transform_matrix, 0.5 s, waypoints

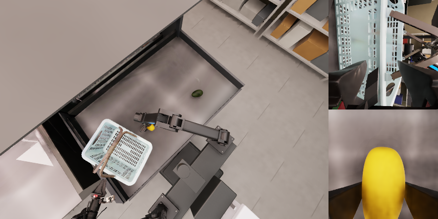R 399 -26 44, -2 11 -99, 0 99 11, 54. L 335 421 206, 51 -80 -33, 9 -33 94, 54. Camera 230 -29 1079, 16 -17 -97, -74 -68 0
right matrix: -1.000 0.001 -0.021 0.399 -0.001 0.994 0.108 -0.026 0.022 0.108 -0.994 0.044; gripper: 0.054
left matrix: 0.857 0.093 0.507 0.335 0.507 -0.331 -0.796 0.421 0.094 0.939 -0.330 0.206; gripper: 0.054

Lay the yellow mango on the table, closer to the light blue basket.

right matrix: -1.000 0.006 -0.022 0.397 0.003 0.995 0.097 -0.027 0.023 0.097 -0.995 0.028; gripper: 0.039
left matrix: 0.858 0.092 0.506 0.335 0.506 -0.331 -0.797 0.421 0.095 0.939 -0.331 0.206; gripper: 0.053
